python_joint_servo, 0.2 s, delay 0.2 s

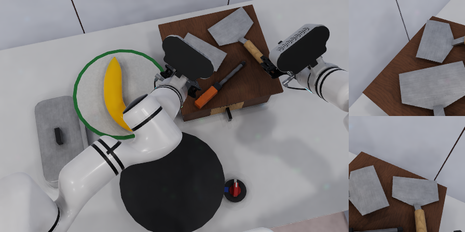R joints 17 81 -106 -108 -146 -60 193, 466 -283 207, 69 7 -72, 36 -90 26, 41. L joints -72 -117 124 56 148 54 -198, 487 -95 153, 53 -32 -79, -72 -66 -21, 18. Camera 109 27 1024, 32 -8 -94, -25 -97 0
right.servo_j([0.305, 1.415, -1.842, -1.887, -2.546, -1.056, 3.377])
right.gripper.move(0.041)
left.servo_j([-1.254, -2.036, 2.166, 0.979, 2.583, 0.949, -3.447])
left.gripper.move(0.018)

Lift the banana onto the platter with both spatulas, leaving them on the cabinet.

right.gripper.move(0.042)
left.servo_j([-1.294, -2.058, 2.213, 0.913, 2.576, 0.886, -3.505])
left.gripper.move(0.000)
